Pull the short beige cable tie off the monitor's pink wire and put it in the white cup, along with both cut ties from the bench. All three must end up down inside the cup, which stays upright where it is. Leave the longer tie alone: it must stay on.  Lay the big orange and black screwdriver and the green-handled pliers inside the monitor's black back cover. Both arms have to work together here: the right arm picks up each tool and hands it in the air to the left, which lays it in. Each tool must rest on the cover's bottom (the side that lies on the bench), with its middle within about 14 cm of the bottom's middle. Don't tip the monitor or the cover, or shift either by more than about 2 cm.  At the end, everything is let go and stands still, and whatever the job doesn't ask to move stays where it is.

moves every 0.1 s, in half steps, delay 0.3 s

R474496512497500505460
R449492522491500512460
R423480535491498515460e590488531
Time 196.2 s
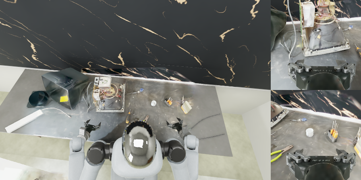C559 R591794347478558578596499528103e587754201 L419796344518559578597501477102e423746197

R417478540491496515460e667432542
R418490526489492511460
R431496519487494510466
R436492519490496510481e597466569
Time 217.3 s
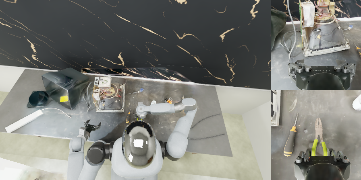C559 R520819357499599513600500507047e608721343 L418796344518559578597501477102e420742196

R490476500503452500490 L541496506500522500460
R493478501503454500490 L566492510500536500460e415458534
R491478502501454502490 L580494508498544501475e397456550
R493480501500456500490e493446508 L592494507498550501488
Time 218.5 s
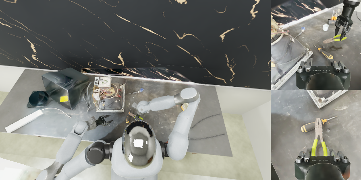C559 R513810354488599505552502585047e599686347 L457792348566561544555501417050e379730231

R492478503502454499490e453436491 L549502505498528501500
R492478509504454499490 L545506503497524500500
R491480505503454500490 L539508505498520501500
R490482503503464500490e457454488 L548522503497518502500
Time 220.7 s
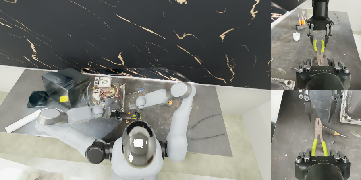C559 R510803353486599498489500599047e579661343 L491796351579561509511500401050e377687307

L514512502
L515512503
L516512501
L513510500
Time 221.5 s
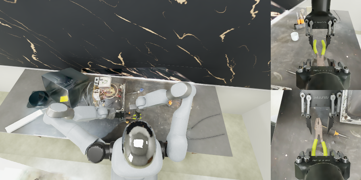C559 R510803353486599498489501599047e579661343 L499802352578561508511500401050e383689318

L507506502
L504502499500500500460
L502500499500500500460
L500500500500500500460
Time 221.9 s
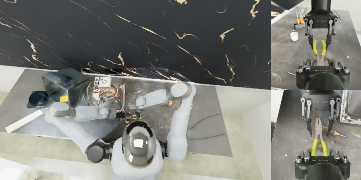C559 R510803353486599498489500599047e579661343 L500804352579561508511500401050e384690320

L500500500500500500475
L500500500500502500475
L500500500500502500475
hold
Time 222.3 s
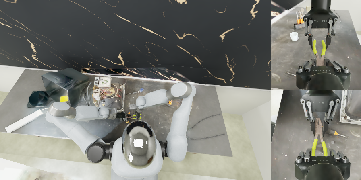C559 R510803353486599498489500599047e579661343 L501804352579561509511500401025e385690320

hold
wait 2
R500500497500500500531
R500500500500500500531
R500500500500500500528
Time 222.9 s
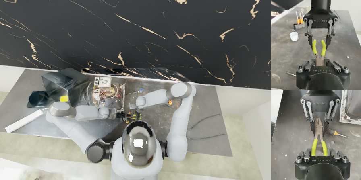C559 R510803353486599498489500599047e579661343 L501804352579561508510500401025e385690321

R498500501500500500511
R500500503
hold
hold
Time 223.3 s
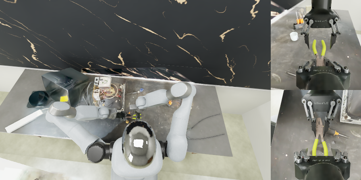C559 R510803353486599498489501599076e579660343 L501804352578561508510500401025e385690321

hold
R502488499
R504476499
R506458501 L472500497
R508448501e506452465 L444500493
R504454502503510500483e498454468 L410496492500488500490
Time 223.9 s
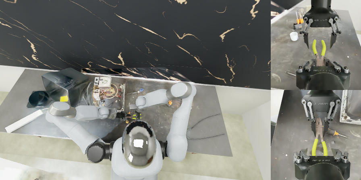C559 R510803353486599498489501599077e579660343 L501804352578561508510500401025e385690321

R502466503502518499483 L393490490500478500490
R496490495499528498487 L408490483498476501490
R484506499500536500500 L434486483500476500490
R485516494500538500500e472500507 L452484487500478497490e460588331
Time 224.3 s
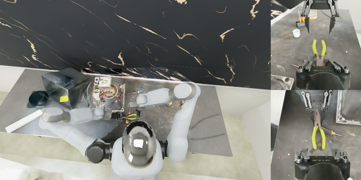C559 R511793354486599499494500600069e580652338 L487804351578561512515500401025e377691306

R484518492499538498500e464498505 L460486488499482496490
R488518494500540497500 L457484493500482497490
R485518497500540500500 L450480498502476499490
R484520492499540498500 L427478494502470499490
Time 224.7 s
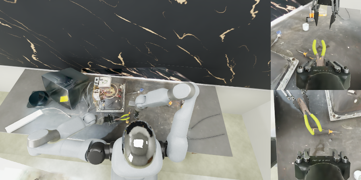C559 R508794354486599503521500598061e578652338 L472802347575563523530500404025e367704273

R482520494499542498500 L409478485502466499490
R482518496500540500500e507542528 L386482485500462500490
R483518498500540500500e524556534 L376482485500460500490
R478518492497540502500 L369486491500460500490
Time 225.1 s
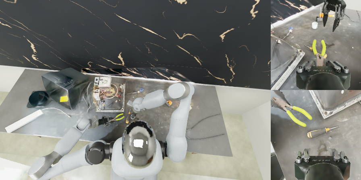C559 R505797354488599507547500588061e572653339 L462799346571562534543500410025e372724242

R479516496498536501500 L368492494500462500490
R483514498500534500500e512554529 L365496499500464500490
R485514497500536500500e553606545 L363500500500466500490e540514464
R478518492497538502500 L361502504500466500490e530518477
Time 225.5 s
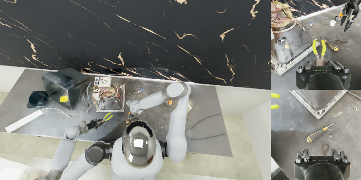C559 R501801354491599510574500567061e573662345 L434796343557562554569500427025e387727215

R474518490495540504500 L361504507500466500490
R473520488497544505500e540662525 L362504506500468500490
R473522488497548505500 L360504505500466500490
R473522488495550504500 L358504504500466500490
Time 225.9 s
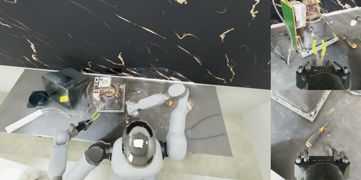C559 R499803355496599514589497546061e579681352 L406796343543562566584500446025e394729208

R475520494498550501500e481594505 L360504503500468500490
R474522493498548501500 L358504504500468500490
R473524491497548502500 L360502505500466500490
R480536498498538501500e479580493 L361502504502466499490
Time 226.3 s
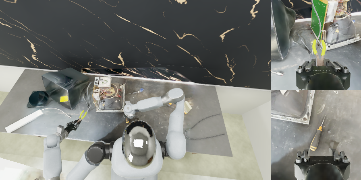C559 R495807354499599515599499511061e581705355 L379796344527562574594500466025e395731208

R488550501497528500500e487590487 L364502505502468499490
R494556495496516501500 L373506516500470500490
R498550501 L383506525500474500490
R502530499 L405512541500478500490
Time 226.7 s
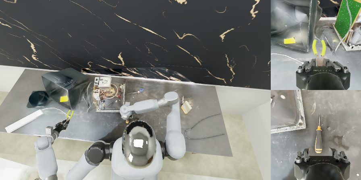C559 R490813354503599515598500481061e577719355 L351797345509562578599500488025e393734212

R503512498e502526493 L417516550499480498490
Re502524493 L440520570500484497490
R499504496 L449520581500488500490
L471528596500492500490e456494583
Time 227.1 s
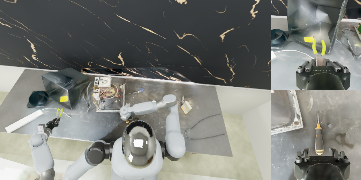C559 R490820354503599514597500476061e576727354 L331798350496562579600501504025e388737220

L481528606e455488591
L494530603
L495526595
L497524584
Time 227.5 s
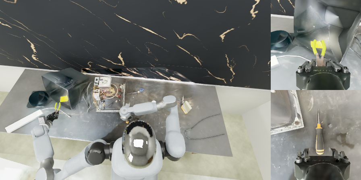C559 R490820354503599514597501476061e576729353 L321803370490561578599500513025e379738237

L498520575
L496518566
L498518562
L500518561
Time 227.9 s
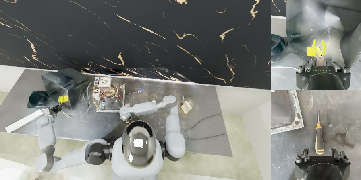C559 R490821354503599514597500477061e577729353 L321808389490561578599500513025e373738254

L501522560
L509530567
L514538570
L519542574
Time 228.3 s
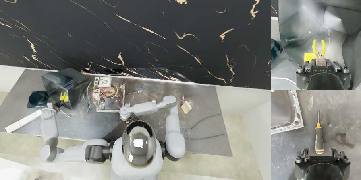C559 R490821354503599514597500477061e577730353 L322811403489561578599501513025e374741268

L518544575
L515536562
L510530545
L500516520
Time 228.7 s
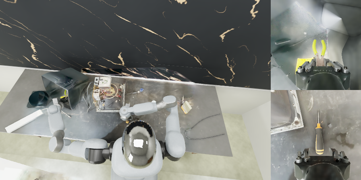C559 R490821354503599514597500477061e577730353 L325817416489561578599501513025e378748281

L498506504
L496500498
hold
hold
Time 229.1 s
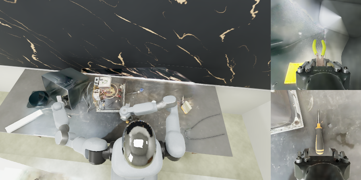C559 R490821354503599514597500477061e577730353 L328824425489561578599500513025e383751293

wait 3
R501520502500498500500 L500506503
R502536503500496500500 L500514503
R507542502499496498500 L502520499
R504524502 L503518498
R504520502 L502512499
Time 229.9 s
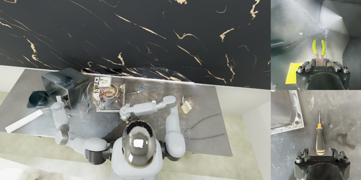C559 R489823355502599514597501478061e577730353 L327823426489561579599501513025e383751294

R501520502e502522493 L502510499
R502522499e501524492 L502512499
R499518498 L503512500
R498514501 L502510499
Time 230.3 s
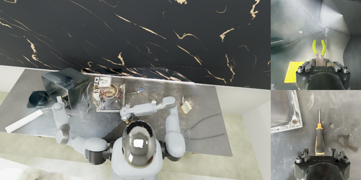C559 R490828355503599514598500479061e577733352 L327826425489561578599501514025e384752295

R498512501 L502510499
R500512500 L502510499
R500512500 L503508500
R499510498 L502508499
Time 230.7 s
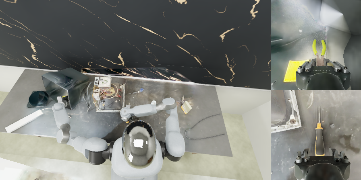C559 R490831356503599514598500479061e577736351 L327827425489561578599501514025e385752296

R499506498500498500460 L502506499499500498519
R499502498500498500460 L503504498499500498519
R498502497500498500460 L504504499500500500517
R499502498500500500468 L503506498500500500506
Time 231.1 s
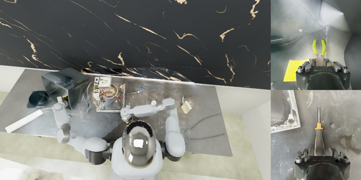C559 R491833356503599514598500479056e577737350 L327828425489561578599500514026e385752296

R499502498500500500471 L500506497
R499502498500498500471 L502504499
R499500498500500500471
hold
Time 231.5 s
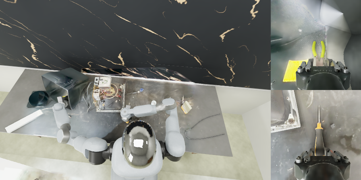C559 R491833356503599514598500479030e577737350 L327828426489561578599500513043e385752296

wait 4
R499480498 L500484497
R499460498 L499466493
R507428499 L492444476
R518410504 L489432460
R551402501 L482438435
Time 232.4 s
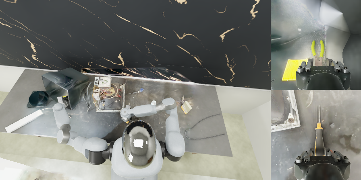C559 R491832355503599513598499479030e578736351 L328827425490561578599500514043e384752294

R579404497 L477446422
R580420496501490502490 L479464418
R563434496501480502490 L485470425
R539458498501468502490 L493476432
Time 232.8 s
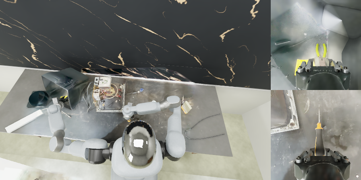C559 R498815354503599513598499479030e585728351 L324816414489561579599499514043e378747280

R518476501503460500490 L495478435
R508490501500454500490e520458497 L498480436
R505494503500452500490e517454499 L500480434
R508494507502452499490 L501478426
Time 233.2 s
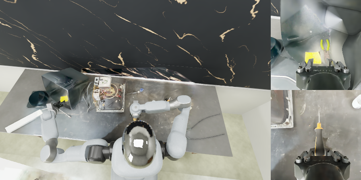C559 R508805354501599513600500494030e598720349 L321811400489561579599499514043e373741265

R506494505503452500490 L503476419
R505496503503452500490 L502476402e519486411
R505496503502452499490e510456497 L503472394e526484406
R504494502502452499490e504448499 L516472394498504501500
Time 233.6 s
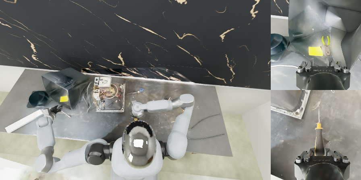C559 R509804353495599512594501533030e602713348 L320806383489561579599500514043e374736249

R507492509502454499490 L529472401498508501500
R505496506502460499490 L550474418500512500500
R505496509503468500490e468376505 L563478428500516500500
R507494509503470498490e451356503 L583482448500520500500
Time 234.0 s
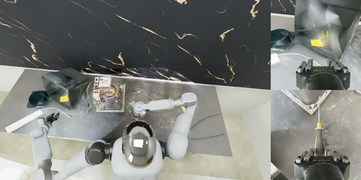C559 R509804352491599510576501565030e603705347 L322802362490562578599500512043e380734231

R515494516505472496490 L595484459501522502500
R510496513503472498490 L617490477501528502500
R506496508502474499490e457422490 L627494487500530500500
R506496508503470498490e457428490 L637494497500532500500
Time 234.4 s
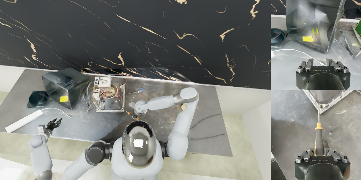C559 R508804352488599507557502582030e598686348 L335798347500561579600500501043e387730217

R506496511503466498490 L640496497500532500500
R503496508502462499490 L646498498500534500500
R503496508503458500490e475464491 L644498496500534500500
R503494508503454500490e470462491 L646498495500534500500
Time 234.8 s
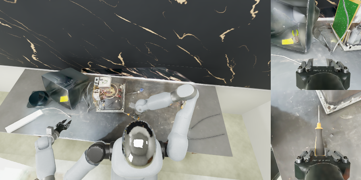C559 R509804352487599504538501593030e590673346 L361796345516561578598500480043e392727210

R503494508502454499490 L645498494500534500500
R501496507502464499490 L645498494500534500500
R498496507503474500490 L645498494500532500500
R498496507501486502490e464466490 L644496496499534498500
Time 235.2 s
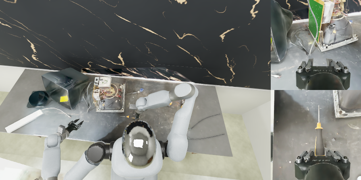C559 R510804352486599500505501600030e585666345 L389796344533561572591500458043e393724208

R499496506e463464488 L644496496499534498500
R502496509 L636494498500536500500e468506537
R499496506 L630494500500538500500e459508552
R498496504 L619488506500542500493
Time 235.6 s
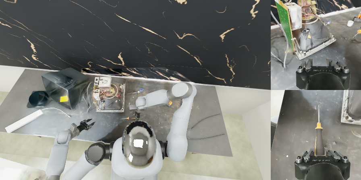C559 R510804352486599497489501599030e580662344 L417795343549561562579500438043e390722211

R498496504 L610488508500546500493
R497498502e486488495 L597486513501548502494
Re486488495 L588486518500548500500
L576488519498546501500
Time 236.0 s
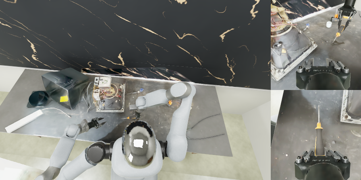C559 R510803353487599498489501599030e578660343 L443793344564561546558500419040e380722224

L568490518500544503500
L565504518501536502500
L564518516498528501500
L552530508497516502500
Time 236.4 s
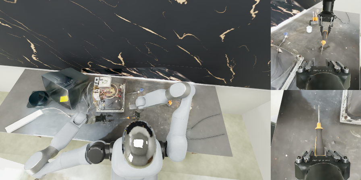C559 R510803353486599498489500599030e577659343 L462790347576561522527500404036e368715253

L539536505500506503500
L519526498
L505510496
hold
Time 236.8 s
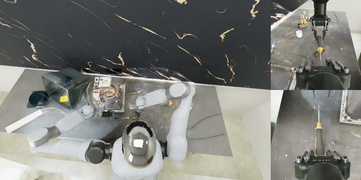C559 R510803353486599498489500599030e577659343 L474792350579561509511501401036e367701280

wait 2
L516514501
L528526501
L530526497
L516516498
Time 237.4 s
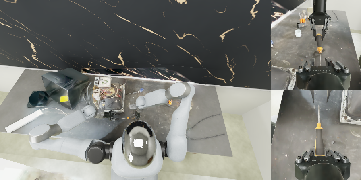C559 R510803353486599498489500599030e576659343 L477795350579561509511500401036e368699285

L513512500
L515512503
L517510502
L514508502
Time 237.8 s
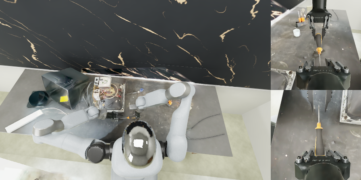C559 R510803353486599498489500599030e576659343 L481799350578561508510500401036e369697293

L511508501
L508508501
L508506501
L510506503
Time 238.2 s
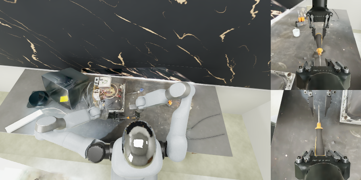C559 R510803353486599498489500599030e576659343 L484801350578562508510500401036e371697297

L508504501
L504502502500500500464
L501500502500500500464
L500498503500500500475
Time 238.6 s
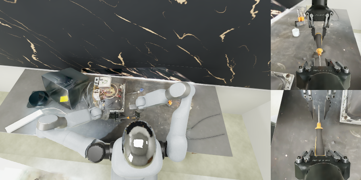C559 R510803353486599498489500599030e576659343 L486803350578562508510500401036e372697300

L500498503500500500494
hold
hold
hold
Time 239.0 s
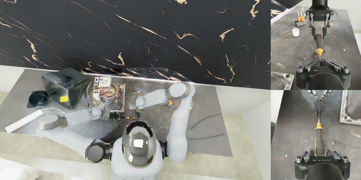C559 R510803353486599498489500599030e576659343 L486803350578562508511500401003e372697301

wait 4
R500500500500500500531
R500500500500500500531
R500500500500500500526
R500500500500500500509
hold
hold
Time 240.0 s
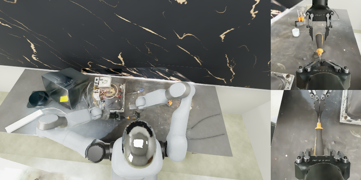C559 R510803353486599498489500599054e576659343 L486803350578562508510500401003e372697301

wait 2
R503488500
R503476500
R506458501 L472502497
R506446501 L444500493
R505456519501504502468 L418500493500488500497
